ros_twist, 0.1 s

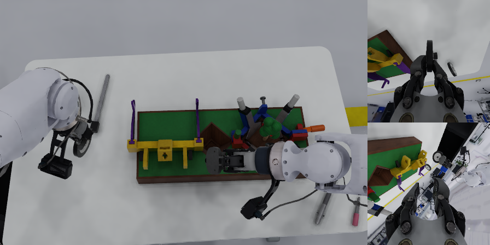R 381 -12 226, 21 82 -53, -25 57 79, 30. L 486 315 144, 0 1 -100, 38 93 1, 13. Camera 139 72 1019, 39 -2 -92, -6 -100 0

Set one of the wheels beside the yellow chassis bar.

right_twist: {linear: {x: 0.000, y: 0.000, z: 0.000}, angular: {x: 0.00, y: 0.00, z: 0.00}}
right_gripper: {position: 0.031}
left_twist: {linear: {x: -0.061, y: -0.139, z: 0.056}, angular: {x: -0.02, y: -0.01, z: 0.41}}
left_gripper: {position: 0.000}
